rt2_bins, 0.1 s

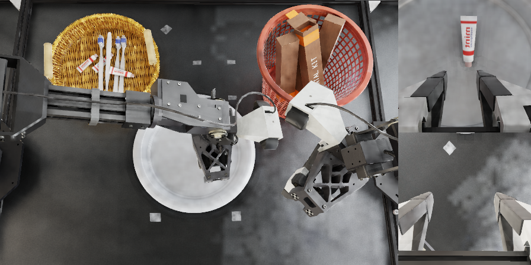R -55 -165 185, -6 36 -93, 70 -65 -30, 57. L 27 -23 52, 1 4 -100, -99 -15 -2, 27. Camera -155 2 803, 28 -1 -96, 0 -100 1

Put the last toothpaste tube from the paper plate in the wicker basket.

0 128 128 128 128 128 128 28 128 128 122 128 129 128 143
